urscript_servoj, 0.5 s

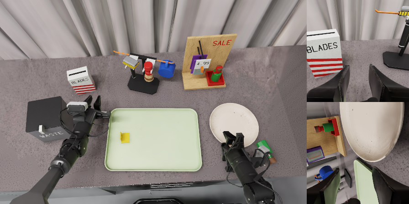R joints 8 37 -22 3 20 97, 241 -264 94, 85 10 -51, -52 9 -85, 48. L joints -9 81 -39 -7 -22 4, 419 225 108, 95 -12 -28, -13 -99 1, 29. Camera 17 -8 848, 46 0 -89, -3 -100 -2
servoj([0.1386, 0.6405, -0.3926, 0.0449, 0.3535, 1.6885]) # right
rq_move(133) # right
servoj([-0.1558, 1.4178, -0.6844, -0.1219, -0.3894, 0.0636]) # left
rq_move(181) # left

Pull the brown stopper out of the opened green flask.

servoj([-0.2348, 0.7272, -0.5138, 0.2779, 0.6501, 1.5534]) # right
rq_move(178) # left
